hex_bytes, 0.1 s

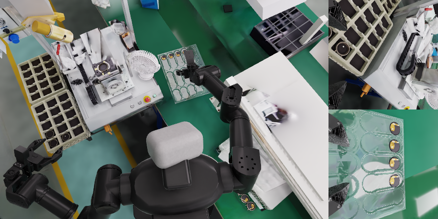R 109 1342 731, -16 81 57, 96 -1 28, 69. L -556 1150 230, 32 58 75, 92 0 -39, 92. Camera 1366, -1 95 33, 100 2 0

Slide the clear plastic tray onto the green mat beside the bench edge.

7EA80481A8008008003ED800800800800800800000
